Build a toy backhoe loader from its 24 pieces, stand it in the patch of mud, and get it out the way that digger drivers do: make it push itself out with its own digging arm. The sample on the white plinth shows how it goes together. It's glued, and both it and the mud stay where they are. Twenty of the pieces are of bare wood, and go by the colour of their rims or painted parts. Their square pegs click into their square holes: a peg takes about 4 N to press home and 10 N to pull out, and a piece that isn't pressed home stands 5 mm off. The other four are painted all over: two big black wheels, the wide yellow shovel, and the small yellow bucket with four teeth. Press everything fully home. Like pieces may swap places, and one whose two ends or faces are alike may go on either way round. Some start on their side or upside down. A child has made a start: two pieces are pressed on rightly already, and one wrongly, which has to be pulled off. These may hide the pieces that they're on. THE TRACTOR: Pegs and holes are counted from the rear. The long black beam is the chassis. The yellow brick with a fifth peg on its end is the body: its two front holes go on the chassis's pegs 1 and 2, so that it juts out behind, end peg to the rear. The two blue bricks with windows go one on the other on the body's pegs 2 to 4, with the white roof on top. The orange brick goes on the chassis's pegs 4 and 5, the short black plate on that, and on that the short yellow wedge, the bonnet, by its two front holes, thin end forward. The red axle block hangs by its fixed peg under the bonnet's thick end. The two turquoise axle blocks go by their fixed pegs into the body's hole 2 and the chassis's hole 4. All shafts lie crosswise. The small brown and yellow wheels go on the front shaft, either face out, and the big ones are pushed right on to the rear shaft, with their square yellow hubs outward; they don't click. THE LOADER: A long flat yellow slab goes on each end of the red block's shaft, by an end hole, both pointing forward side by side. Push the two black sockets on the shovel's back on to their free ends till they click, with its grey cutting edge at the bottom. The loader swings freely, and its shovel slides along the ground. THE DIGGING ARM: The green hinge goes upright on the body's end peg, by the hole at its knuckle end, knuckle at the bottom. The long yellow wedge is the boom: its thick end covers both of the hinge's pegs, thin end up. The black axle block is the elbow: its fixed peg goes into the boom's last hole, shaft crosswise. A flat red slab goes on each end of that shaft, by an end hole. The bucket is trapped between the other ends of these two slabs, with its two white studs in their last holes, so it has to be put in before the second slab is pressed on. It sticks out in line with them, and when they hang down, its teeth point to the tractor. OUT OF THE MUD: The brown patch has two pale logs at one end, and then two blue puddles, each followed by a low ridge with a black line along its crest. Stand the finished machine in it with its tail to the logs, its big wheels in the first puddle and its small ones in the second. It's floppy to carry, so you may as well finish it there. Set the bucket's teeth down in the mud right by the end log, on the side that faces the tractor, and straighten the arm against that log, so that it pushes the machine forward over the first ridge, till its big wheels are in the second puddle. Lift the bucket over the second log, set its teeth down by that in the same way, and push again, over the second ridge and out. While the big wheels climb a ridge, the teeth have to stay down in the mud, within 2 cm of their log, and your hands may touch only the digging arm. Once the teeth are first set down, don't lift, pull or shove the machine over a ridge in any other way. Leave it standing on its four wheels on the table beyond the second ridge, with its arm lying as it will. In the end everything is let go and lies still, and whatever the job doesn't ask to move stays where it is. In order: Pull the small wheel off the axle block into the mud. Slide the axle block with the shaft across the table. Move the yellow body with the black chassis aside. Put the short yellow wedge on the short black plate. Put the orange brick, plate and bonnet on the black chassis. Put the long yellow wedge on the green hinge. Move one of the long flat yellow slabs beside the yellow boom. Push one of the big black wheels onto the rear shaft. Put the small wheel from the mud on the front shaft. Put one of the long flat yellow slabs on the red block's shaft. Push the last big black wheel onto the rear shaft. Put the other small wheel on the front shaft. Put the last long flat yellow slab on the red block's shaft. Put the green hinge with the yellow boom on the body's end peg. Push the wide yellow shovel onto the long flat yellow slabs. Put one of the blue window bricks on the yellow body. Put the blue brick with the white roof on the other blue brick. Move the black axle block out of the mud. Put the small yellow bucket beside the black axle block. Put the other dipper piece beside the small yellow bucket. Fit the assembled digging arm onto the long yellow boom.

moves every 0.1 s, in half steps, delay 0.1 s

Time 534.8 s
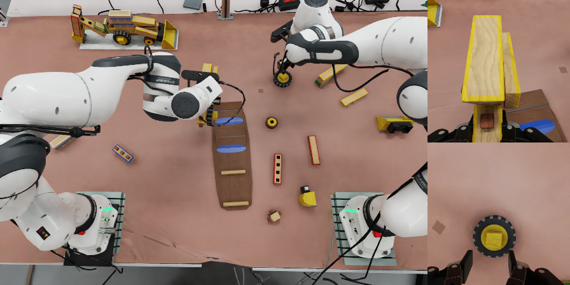C572 R574744410500600500582500557050e621621316 L487725367510585552599497486032e401602283

R496504506
R496504506
R496504506
R496504506
R496504506
R496504506
R494504506
R496502506
R496500504
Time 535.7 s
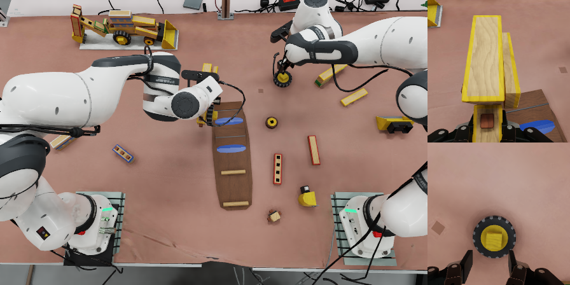C572 R574745410500600500582500557050e621621316 L487725367510585552599497486032e401602283

hold
hold
hold
hold
